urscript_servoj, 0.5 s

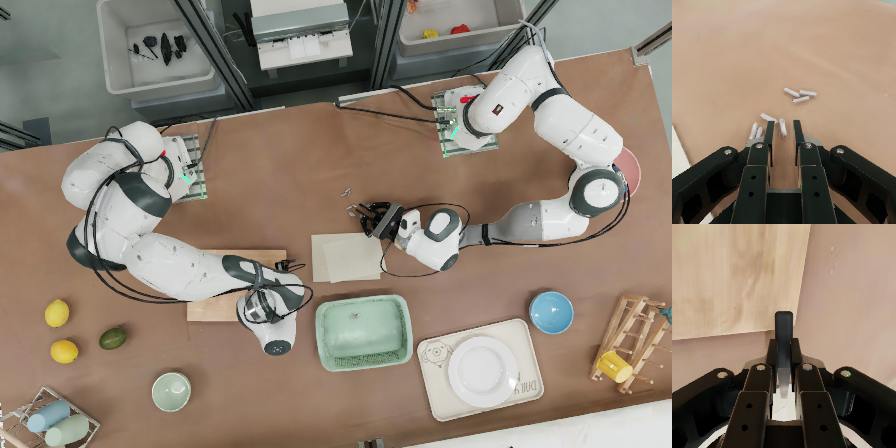R joints 25 30 11 -112 17 112 116, 346 -177 64, -58 5 -82, -82 2 58, 12. L joints 41 83 -61 -137 35 147 89, 209 103 31, -62 -60 -50, -70 72 0, 19. Camera 344 -4 1380, -7 1 -100, 18 98 0
servoj([0.4353, 0.5195, 0.1847, -1.9506, 0.3046, 1.9574, 2.0282]) # right
rq_move(220) # right
servoj([0.7224, 1.4561, -1.0636, -2.3916, 0.6189, 2.5621, 1.5581]) # left
rq_move(200) # left

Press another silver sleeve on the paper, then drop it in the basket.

rq_move(255) # right
servoj([0.6663, 1.4517, -1.0439, -2.3912, 0.6203, 2.6165, 1.5489]) # left
rq_move(202) # left
